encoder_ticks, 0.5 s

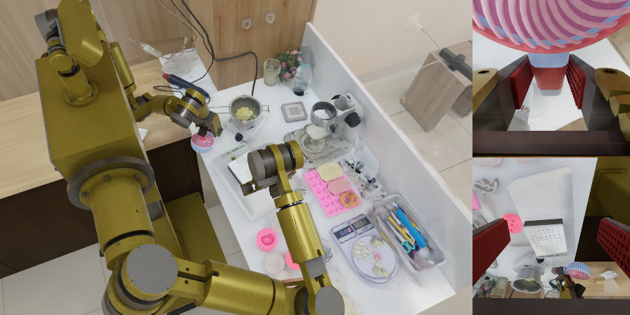R joints -31 65 -161 119 68 -89 -3, 371 -168 218, 0 31 -95, -100 0 0, 82. L joints -95 -113 159 -103 27 135 85, 329 191 71, 19 28 -94, -67 73 9, 33. Camera 103 -609 1178, 21 50 -84, 92 -38 0
1692,2791,219,3406,2823,1034,2009,82,967,768,3854,879,2357,3580,3016,33

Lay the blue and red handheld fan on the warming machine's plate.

1692,2791,219,3406,2823,1034,2009,83,845,791,3855,747,2136,3522,3288,0
